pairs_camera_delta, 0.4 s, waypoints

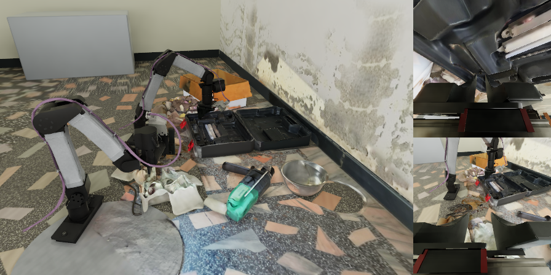R -159 12 1081, 14 -48 87, 99 7 -12, 56. L -30 -124 1620, 1 87 49, -30 47 -83, 22. Camera 729, 0 -88 -48

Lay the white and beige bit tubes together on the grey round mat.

R: position x=+0 y=+0 z=+0 rotation rx=+0.0 ry=+0.0 rz=+0.1 grip=+1 | L: position x=+12 y=-32 z=-55 rotation rx=+3.5 ry=+13.8 rz=-1.7 grip=+1
